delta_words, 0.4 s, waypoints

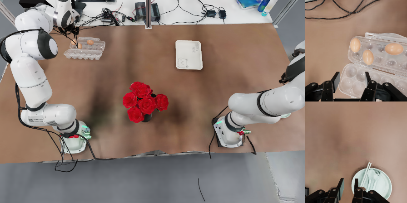R 876 947 572, -12 99 -1, 99 12 11, 26. L -625 986 990, -29 95 11, 95 28 14, 55. Camera 1160, 1 91 40, 100 -1 0

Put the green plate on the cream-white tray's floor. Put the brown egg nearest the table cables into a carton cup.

R right 84 down 54 near 98 ccw 2 L left 21 down 68 away 48 tipaway 3 tipleft 6 open 1
